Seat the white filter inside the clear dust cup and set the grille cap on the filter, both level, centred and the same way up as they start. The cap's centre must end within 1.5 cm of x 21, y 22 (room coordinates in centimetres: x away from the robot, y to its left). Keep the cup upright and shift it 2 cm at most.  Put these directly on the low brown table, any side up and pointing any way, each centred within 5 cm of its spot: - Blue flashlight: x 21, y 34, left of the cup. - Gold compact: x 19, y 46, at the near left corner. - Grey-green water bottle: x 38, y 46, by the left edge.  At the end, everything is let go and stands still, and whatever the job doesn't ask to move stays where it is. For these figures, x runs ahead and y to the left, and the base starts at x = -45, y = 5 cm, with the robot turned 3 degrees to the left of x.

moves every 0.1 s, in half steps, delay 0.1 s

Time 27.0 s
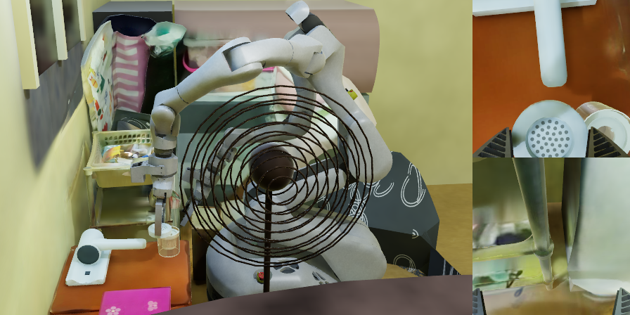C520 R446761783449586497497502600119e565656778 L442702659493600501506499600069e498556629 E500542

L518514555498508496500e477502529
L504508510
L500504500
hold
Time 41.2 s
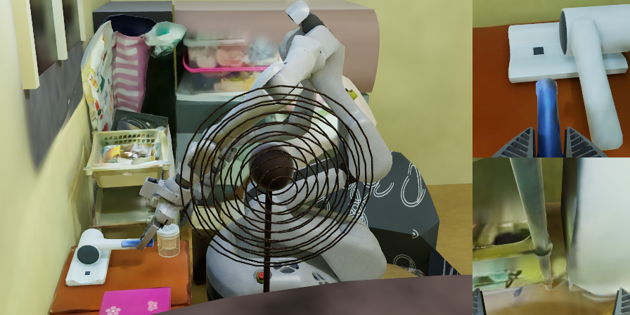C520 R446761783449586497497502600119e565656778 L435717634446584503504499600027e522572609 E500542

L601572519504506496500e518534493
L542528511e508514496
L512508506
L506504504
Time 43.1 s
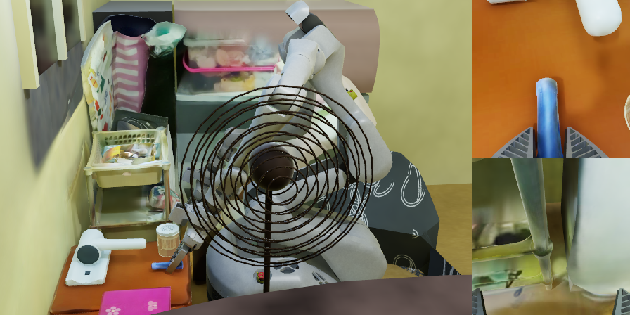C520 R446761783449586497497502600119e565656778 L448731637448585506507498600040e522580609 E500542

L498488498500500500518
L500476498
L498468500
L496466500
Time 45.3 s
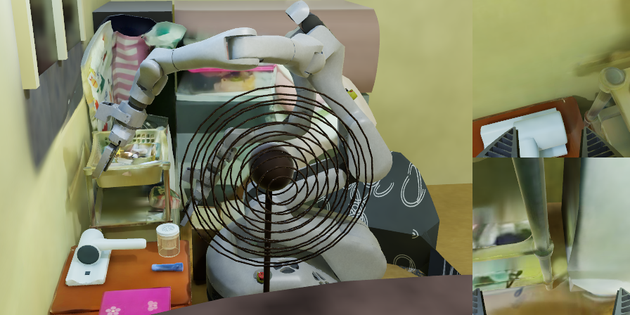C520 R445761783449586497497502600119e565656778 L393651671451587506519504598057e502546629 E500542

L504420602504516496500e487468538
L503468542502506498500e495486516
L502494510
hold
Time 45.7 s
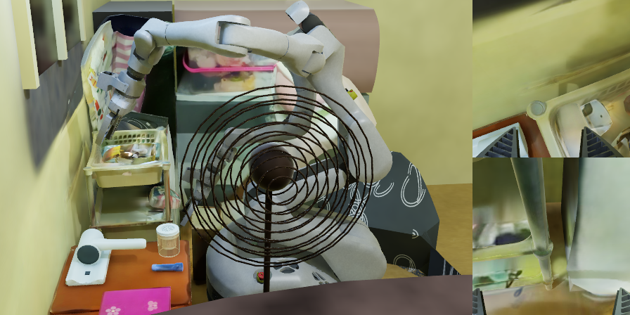C520 R445761783449586497497502600119e565656778 L393640684452587511526502597057e499540636 E500542

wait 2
L497502520e494500508
L488508568504496500500e475502533
L482522627510490500500e456506565
L492540670512486496500e443512594
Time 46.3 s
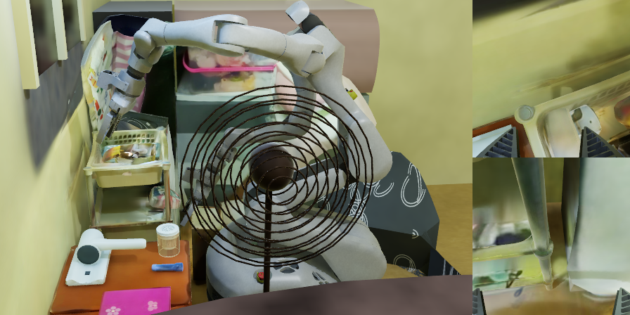C520 R445761783449586497497502600119e565656778 L391641697452587512522499598057e495541643 E500542

L513562685510482490500e440520614
L540578678506480486500e446528622
L561582654503478484500e458530615
L566574618501480484500e473530595
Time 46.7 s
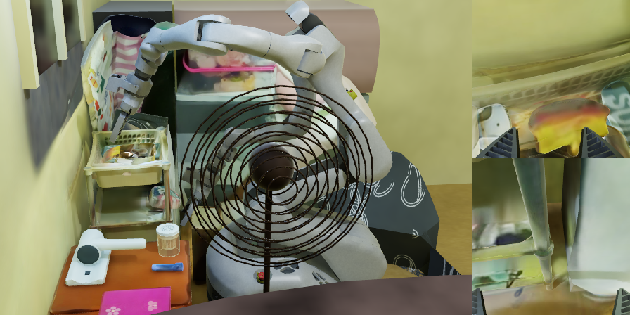C520 R445761783449586497497502600119e565656778 L398654730458590510506492600057e486544662 E500542

L549552574500488488500e486522562
L523524535e493510528
L504506510
hold
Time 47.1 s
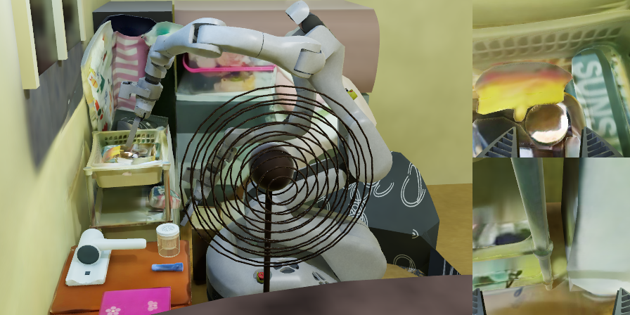C520 R445761783449586497497502600119e565656778 L404660740462592508500492600057e483547672 E500542

L502504500
L502504500
L502504500
L502504500
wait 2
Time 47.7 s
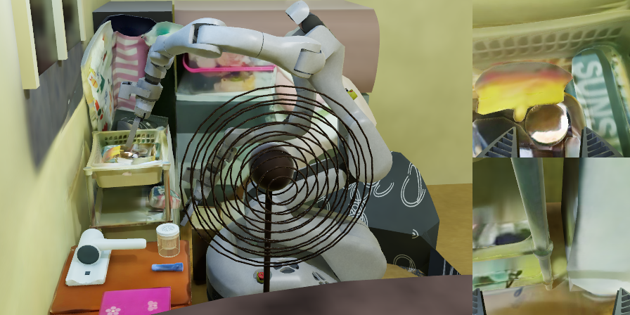C520 R445761783449586497497502600119e565656778 L404661740463592508500492600057e482549673 E500542

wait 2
L490528502e494518510
L476580501496500500500e481554529
L476594501e481564535
L496560504e489538520
L500516502
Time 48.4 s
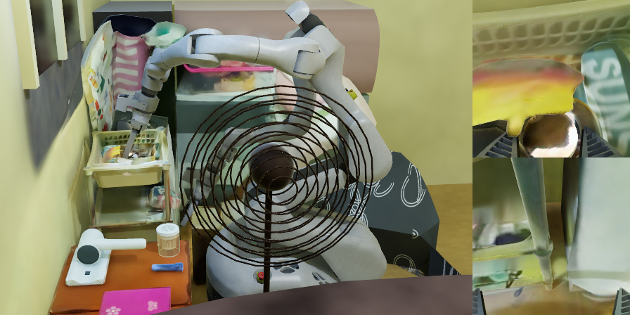C520 R445761783449586497497502600119e565656778 L401674740463593506499493600057e480555676 E500542

hold
hold
hold
hold
hold
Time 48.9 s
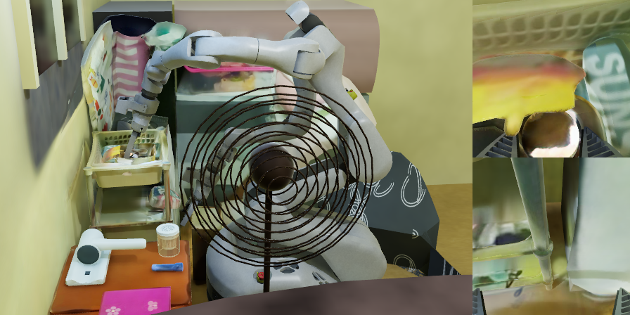C520 R445761783449586497497502600119e565656778 L400674740463593506500494600057e480556677 E500542

hold
L500500502500500502494
L500500502500500500494
L500500500500500500488
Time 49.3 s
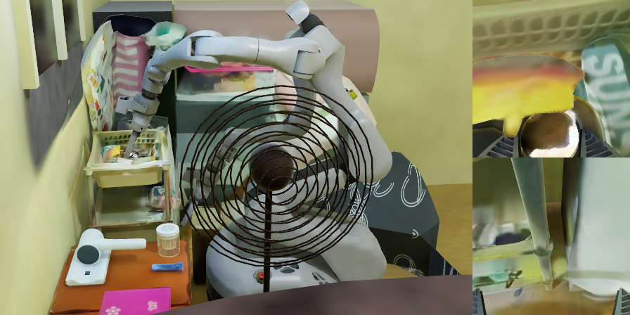C520 R445761783449586497497502600119e565656778 L400674740462592506500494600051e480556677 E500542

L500500500500500500488
L502500502500500500488
L500500502500498500494
L506460504504500500494e506476486
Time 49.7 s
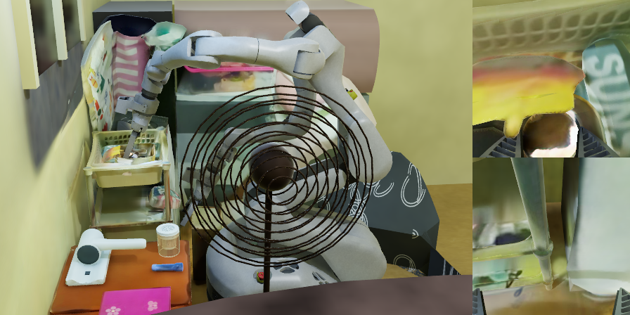C520 R445761783449586497497502600119e565656778 L400674740462592506500494600050e481554675 E500542

L520382509508502498494e521432459
L520354505510504500504e528420451
L504412498506502502500e519452471
L498474494
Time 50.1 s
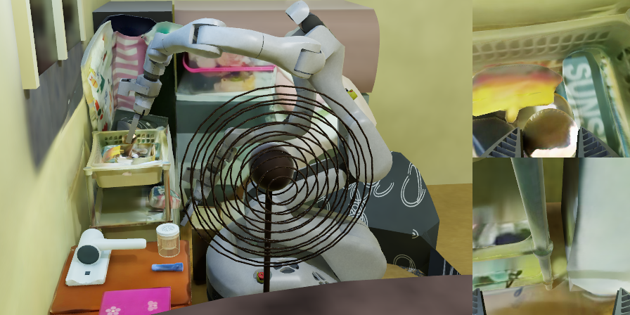C520 R445761783449586497497502600119e565656778 L404655741463592512501488599050e483546670 E500542

L500496498
L500496498
L500496498
L500496498
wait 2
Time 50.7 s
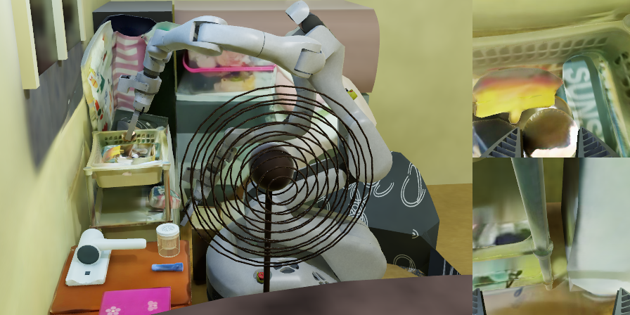C520 R445761783449586497497502600119e565656778 L404654741463592511501488599050e484545668 E500542

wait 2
L492496492500502502500e502498494
L473486465500506508500e505492472
L452474428500512514500e514488442
L446466390499516516500e523484417
L455466360500520514500e535482397
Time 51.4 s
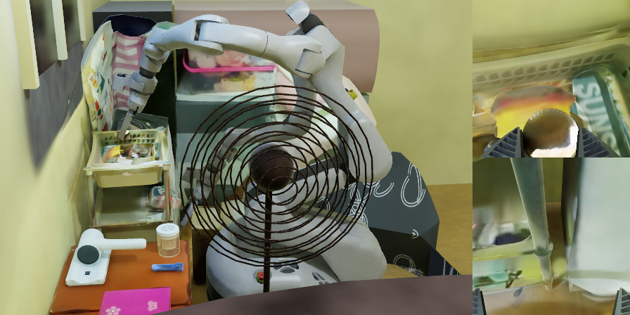C520 R446761783449586497497502600119e565656778 L396650729457589515511488599050e487543659 E500542

L477470337498520512500e550486384
L506482320496520506500e562492380
L536498317496518500500e572498384
L560512324496514494500e577506394
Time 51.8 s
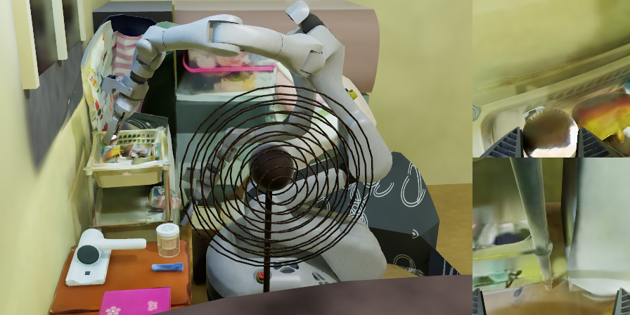C520 R446761783449586497497502600119e565656778 L396647696456587520527492596050e498541638 E500542

L577520344498510492500e577512408
L580524369498508490500e571516424
L567520404500504490500e556516446
L544514443500502494500e533510469
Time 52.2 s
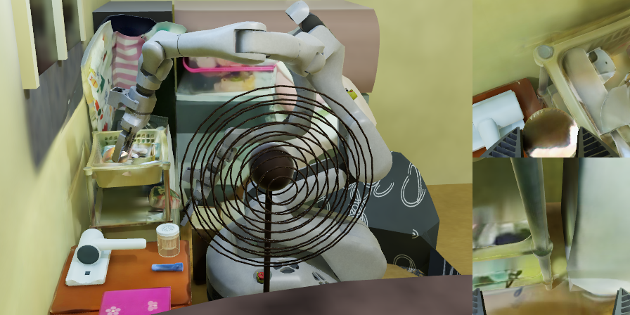C520 R445761783449586497497502600119e565656778 L411651669463590522533491594050e510543622 E500542

L519508477e514504488
L504502494
L500502496
L500502496
